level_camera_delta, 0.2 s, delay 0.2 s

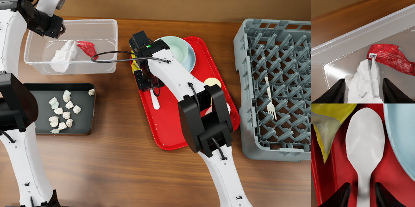R -20 793 420, -3 99 13, 96 -1 28, 28. L -331 665 575, 13 85 51, 93 8 -36, 40. Camera 817, 0 91 41, 100 0 0

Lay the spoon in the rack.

R503513494498501499501 L500500500500500500501
